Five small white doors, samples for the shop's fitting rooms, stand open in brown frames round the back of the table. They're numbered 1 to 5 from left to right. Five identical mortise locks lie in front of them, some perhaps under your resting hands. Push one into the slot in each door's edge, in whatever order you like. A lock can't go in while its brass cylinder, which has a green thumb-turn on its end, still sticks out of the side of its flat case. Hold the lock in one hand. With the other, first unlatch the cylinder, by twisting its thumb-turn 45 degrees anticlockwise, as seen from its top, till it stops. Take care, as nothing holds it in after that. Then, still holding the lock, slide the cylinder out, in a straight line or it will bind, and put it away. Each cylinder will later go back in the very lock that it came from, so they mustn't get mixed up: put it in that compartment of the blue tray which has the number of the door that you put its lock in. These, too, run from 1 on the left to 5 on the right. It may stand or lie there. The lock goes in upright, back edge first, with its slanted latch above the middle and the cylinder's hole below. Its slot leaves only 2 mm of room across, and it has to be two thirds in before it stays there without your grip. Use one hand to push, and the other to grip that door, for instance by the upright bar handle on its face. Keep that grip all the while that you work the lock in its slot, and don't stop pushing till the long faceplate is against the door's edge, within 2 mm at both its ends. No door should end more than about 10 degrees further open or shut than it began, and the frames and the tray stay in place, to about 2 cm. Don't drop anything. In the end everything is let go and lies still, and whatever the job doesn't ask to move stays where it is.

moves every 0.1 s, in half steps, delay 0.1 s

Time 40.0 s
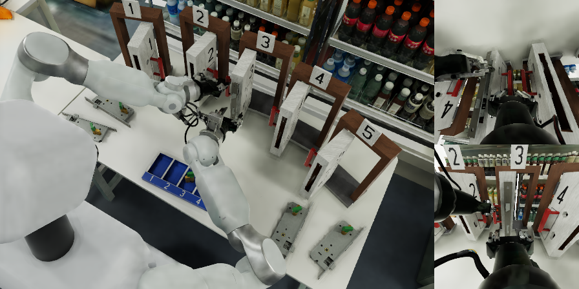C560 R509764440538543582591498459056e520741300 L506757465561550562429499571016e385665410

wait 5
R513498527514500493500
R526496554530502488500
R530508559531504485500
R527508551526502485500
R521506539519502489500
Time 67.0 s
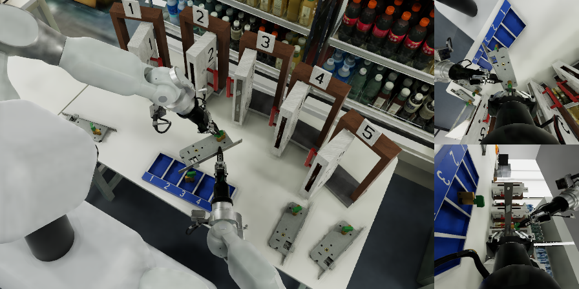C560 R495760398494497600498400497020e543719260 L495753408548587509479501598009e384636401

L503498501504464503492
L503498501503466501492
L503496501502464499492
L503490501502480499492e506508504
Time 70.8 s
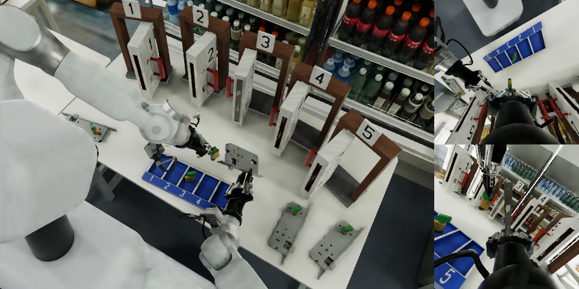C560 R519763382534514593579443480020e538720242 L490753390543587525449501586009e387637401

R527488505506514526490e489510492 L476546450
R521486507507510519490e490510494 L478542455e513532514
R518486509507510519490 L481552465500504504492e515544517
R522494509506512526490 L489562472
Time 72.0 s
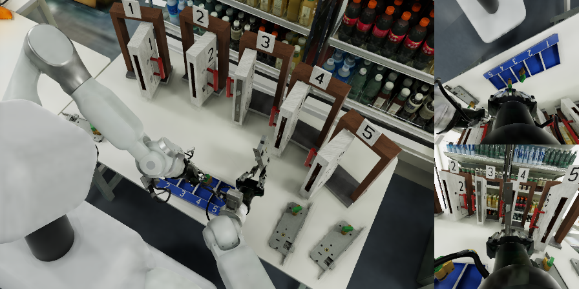C560 R531764386547527584588485455020e534727244 L484777379542588524450500587009e395656406

R515494517503508512490 L498522492e501530506
R514496515504506509490 L497518495e495532507
R513496514503506507490 L497516495
R513496514502506508490 L500514496
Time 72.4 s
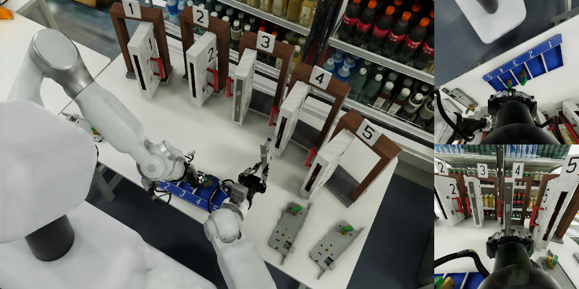C560 R533765388549530582587493450020e533730247 L484781379542588524450500587009e396660407

R512494516502504508490 L500514496
R513492514503504505490 L500514496
R507492510e492510502 L497510495e497520504
R503492505 L497506495e495518504
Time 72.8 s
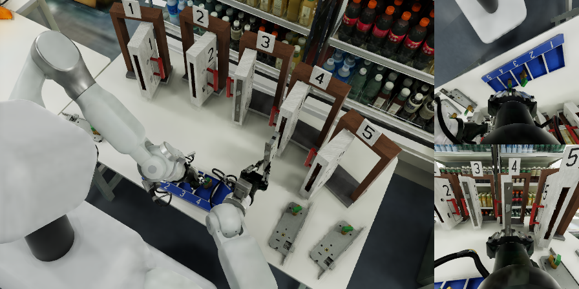C560 R535765390550533580585497448020e532732249 L484782379541588524450500587009e396662407

R503494501 L497504495
R501496502 L499504494
R501494502 L499504494
R503494501 L499504494
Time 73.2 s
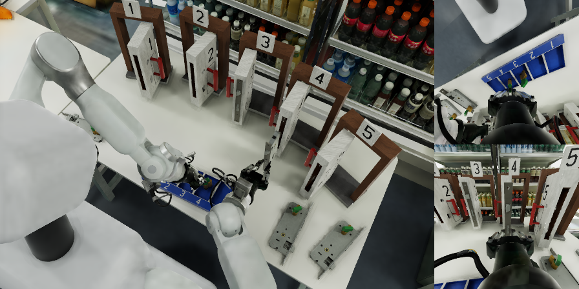C560 R535765391550533580585498447020e531733249 L484783379541588524450500587009e395663408

R503496501 L500502496
hold
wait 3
L499502498499500503522
L499502498499500503522
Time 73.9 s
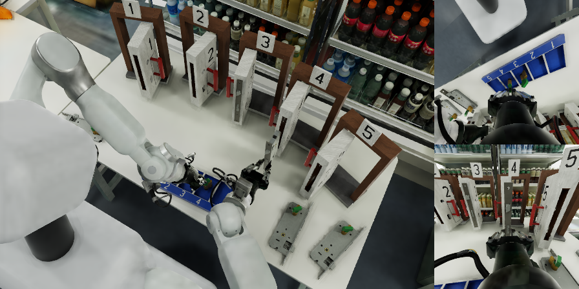C560 R536765391550532580585498448020e531732249 L484783378541588524450500587010e395663408

L501500502500500500519
L501498506502498499506
L500498504
hold
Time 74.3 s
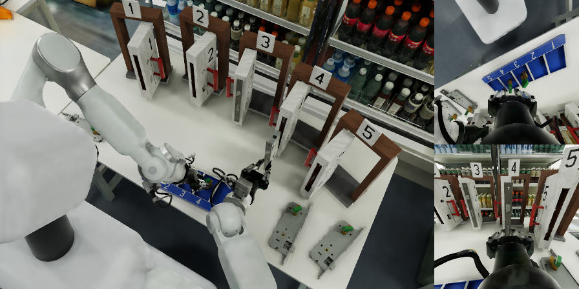C560 R536765391550532580585498448020e531732249 L484783378541588524450500587030e396663408

hold
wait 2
L488470493
L474442484
L488416503506504486500
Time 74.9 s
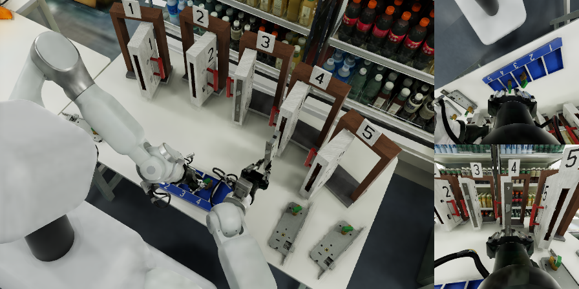C560 R536765391550532580585498448020e531732249 L482780377540588524450499586030e394662408

L506406526512506474500
L521434543512504474500e436490504
L533462551511502477500e458508505
L539476552508502480500
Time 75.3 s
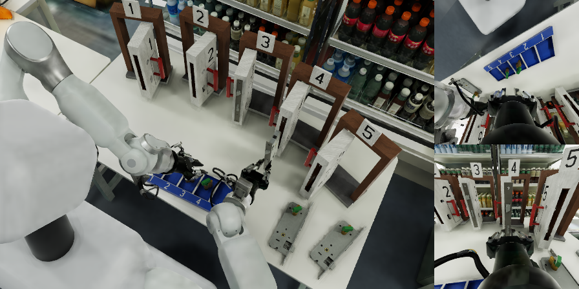C560 R536765391550532580585498448020e531732249 L485765383555579529453500588030e383656408

L523488538506500488500
L524486542507500488500
L536480547510502484500
L540478561509500482500
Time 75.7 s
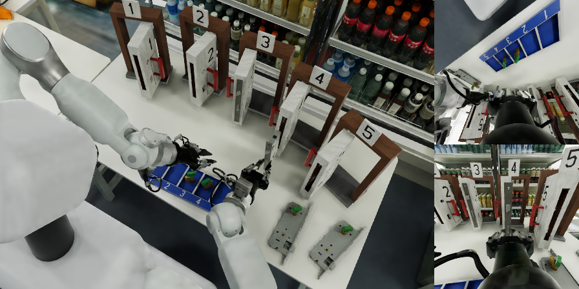C560 R536765391550532580585498448020e531732249 L492761391564570532455500589030e380657409

L524488540506500488500
L524488542507500488500
L536480547509502482500
L539476559509500482500e487526504
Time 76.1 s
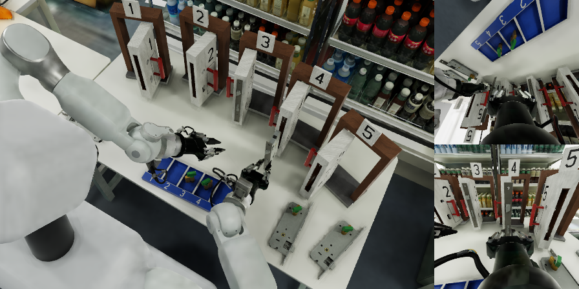C560 R536765391550532580585498448020e531732249 L500756400572560535456500590030e379659409

L522488541506500490500e488522503
L527488538506500488500
L540482545509502482500
L547480557510502480500
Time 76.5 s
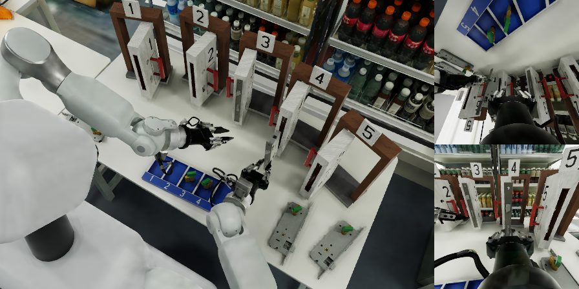C560 R536765391550532580585498448020e531732249 L507752409578550537457500590030e378663410

L528492535506502488500
L531500536506502490500
L548500539510504484500
L551504546509502482500
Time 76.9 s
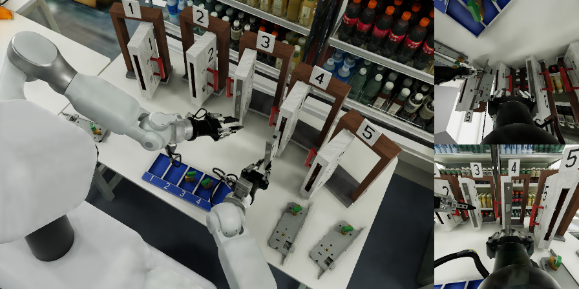C560 R536765391550532580585498448020e531732249 L516749417584539538459499591030e380666410

L531508532506500488500
L529512524504500494500
L533512517
L532510516
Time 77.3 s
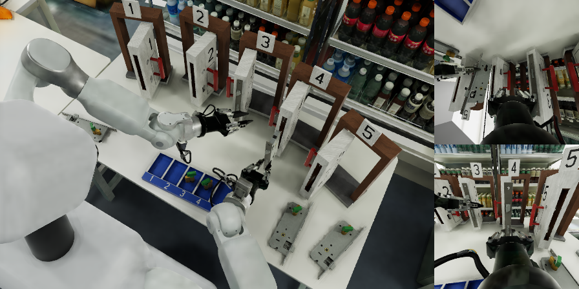C560 R536765391550532580585498448020e531732249 L524750423587531538460498592030e385672410

L525508515501500497500e513524498
L520508510e509524500
L515510508
L516504506
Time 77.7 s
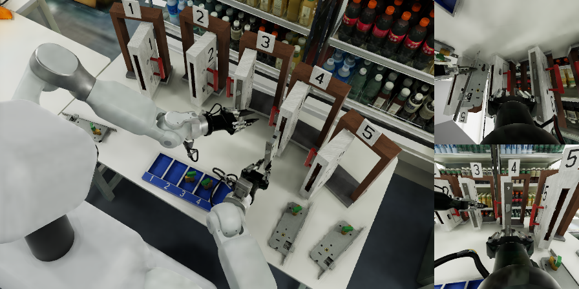C560 R536765391550532580585498448020e531732249 L529752425587530539460498592030e388675410

L514504506
L514504506501500497500
L514506506
L508506503
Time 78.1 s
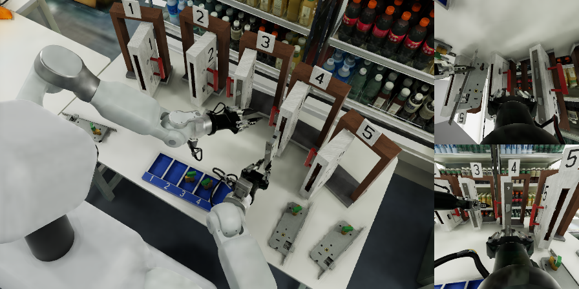C560 R536765391550532580585498448020e531732249 L531752426588529539460498592030e390677410

hold
hold
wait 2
R499502503 L520504506
R499502503502500499490 L537508513500502500500
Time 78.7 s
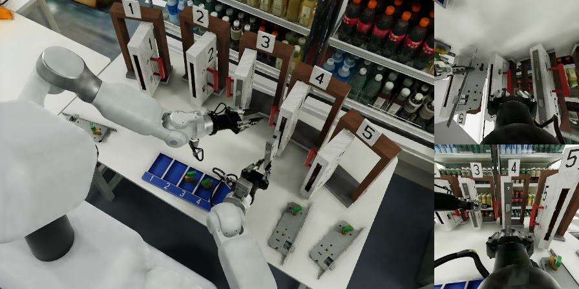C560 R536765391550532580585498448020e531732249 L533753427588529539460499592030e392678409

L530508512
R496504502 L521508516
R497506504 L524510513
R497504504 L525508510
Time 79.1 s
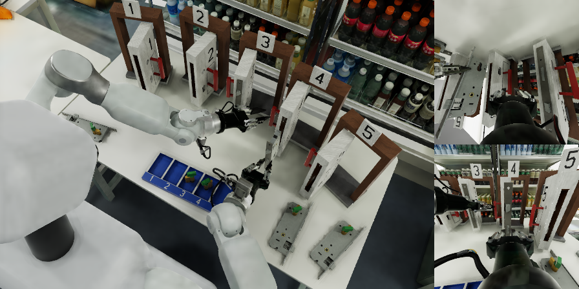C560 R536764391551531580585498447020e531733249 L539754429588529538461499592030e396680408

R497502504 L519506511e507522497
R500502504 L513506509e504522498
R500502504 L512506507
L510504506
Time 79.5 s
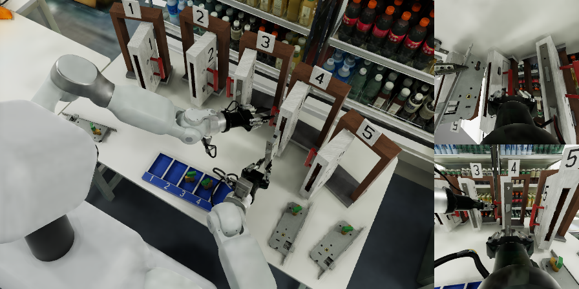C560 R536765392551531580585498447020e531733249 L543756431588529538461499592030e398683408

R498500505 L511504504
R500500504 L512506506
L508506503
R500502504 L502504504500500500493e494516501
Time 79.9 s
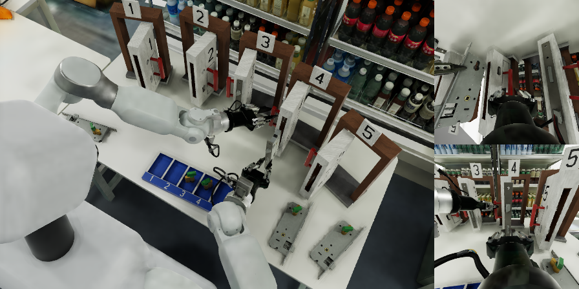C560 R536765392551531580585498447020e531733249 L545756431588529538461498592030e400685407

R501502506 L499502503500500500493e489518501
R500500504 L497502504500500500482
L497500504500500500486
L497500504500500500491
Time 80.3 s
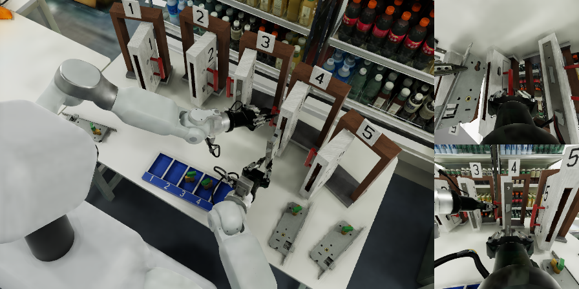C560 R537765393551531580585498447020e531733250 L545756431588528537461498592018e400687407

L497500504500500500495
L497500504500500500495
L499500503500500500495
L499500503500500500505
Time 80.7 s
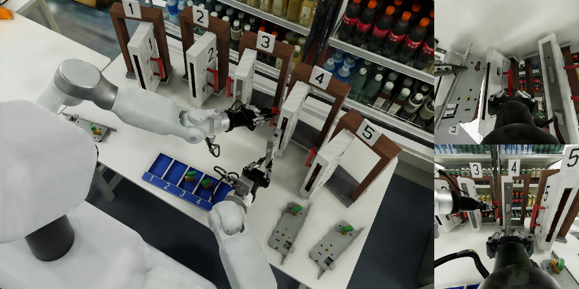C560 R537765393551531580585498447020e531733250 L545756431588528537462498592017e399687407

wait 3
R504500503500498500490
R507498505
R513498505
R514498506
R512498507
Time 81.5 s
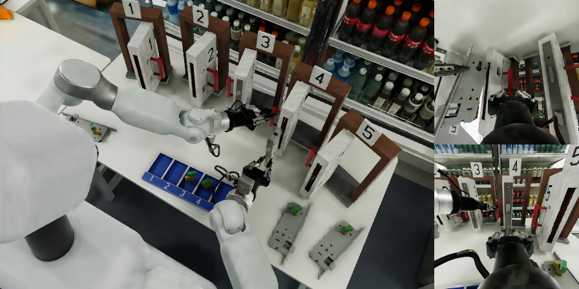C560 R537765394549532581586498449020e531733250 L545756431588528537462499592017e399687407

R511496508
R510496506
R510496506
R511496510501500502490
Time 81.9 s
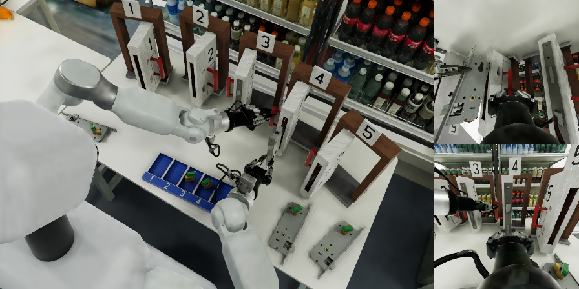C560 R538765395549532581586498449020e532733251 L545756431588528537462499592017e399687407

R511496513499500503490
R509494509
R509494509498500501490
R511496510496500502490
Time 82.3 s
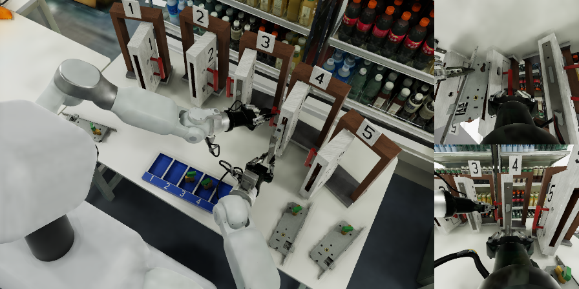C560 R539765397549533581586498449020e532733253 L545756432588528537462499592017e399687407

R512492512
R512492512496500502490
R511494513
R511492513498500501490
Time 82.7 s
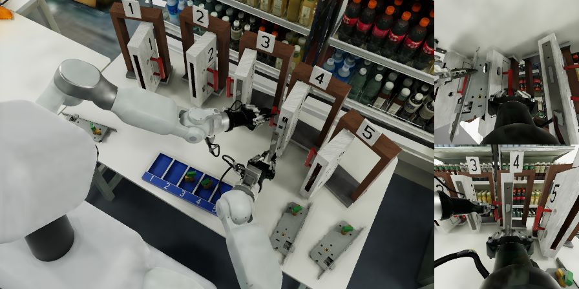C560 R540765399547537580586498450020e533733255 L545756432588528537462499592017e399687407

R510494511496500502490
R512494512496500502490
R512492512499500503490
R512494512497500504490
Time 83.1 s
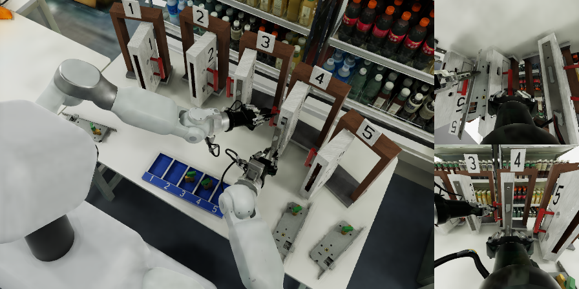C560 R542764401546539579587498450020e533733257 L545756432588528537462499592017e399687407

R512494512
R511492513498500501490
R510496511496500502490
R511494513
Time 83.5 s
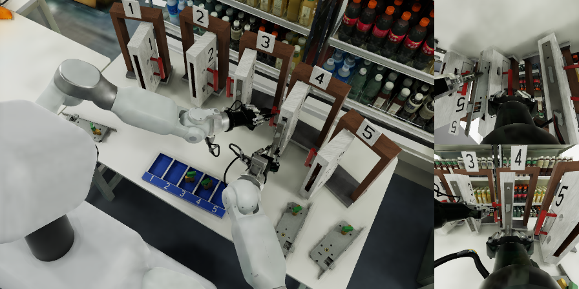C560 R543764404545542579587498451020e534733259 L545756432588528537462499592017e399687407

R511492513498500501490
R511494513496500502490
R511492513
R511492513498502501490
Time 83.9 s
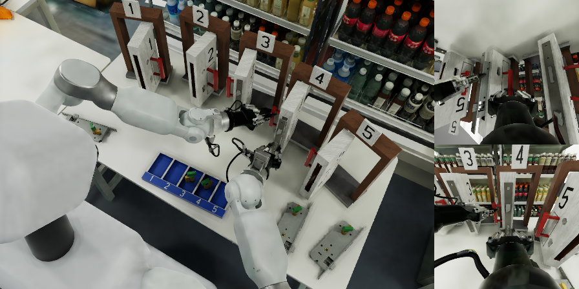C560 R544763406544545578587498451020e534733262 L545756432588528537462498592017e399687407

R507502505
R505506502e508490503
R504506500e508488498
R504504500
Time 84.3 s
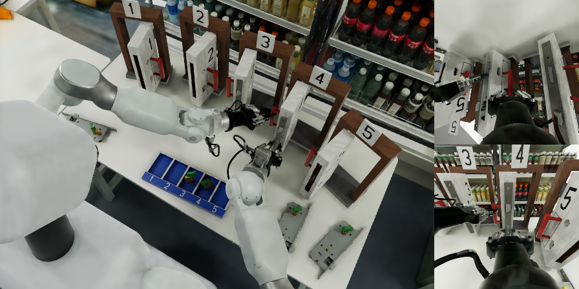C560 R545764407545545577587498451020e535733264 L545756432588528537462498592017e399687407

R504502498
R504502498
R504502498
R504502498
R504502498
R504502498
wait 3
R502502499500500500538
R502502499500500500538
R499504498500500500532
